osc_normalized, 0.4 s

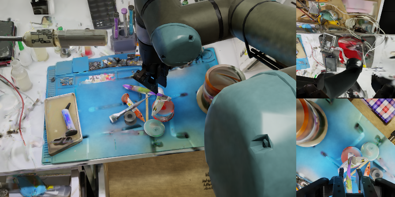R 583 -73 94, -1 0 -100, -67 74 0, 25. L 371 522 416, 48 -1 -88, 1 100 -1, 87. Camera -7 -3 845, 59 -5 -80, -13 -99 -4

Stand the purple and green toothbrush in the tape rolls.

[-0.003, 0.002, -0.134, 0.000, 0.000, 0.000, 0.42, 0.000, 0.000, 0.000, 0.000, 0.000, 0.000, -0.99]
